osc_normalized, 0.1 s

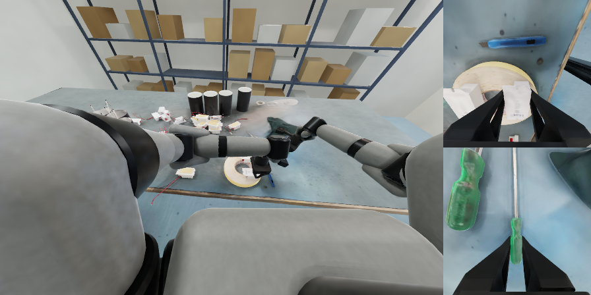R 560 -303 13, 19 22 -96, 71 -70 -2, 19. L 381 -103 50, -1 0 -100, -100 1 1, 42. Base. Camera 64 61 547, 69 0 -72, 0 -100 1

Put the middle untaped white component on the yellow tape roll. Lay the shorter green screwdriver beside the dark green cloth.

[0.011, -0.010, 0.000, -0.015, -0.017, -0.010, 0.18, 0.000, 0.000, 0.000, 0.000, 0.000, 0.000, -0.33, 0.000, 0.000, 0.000]
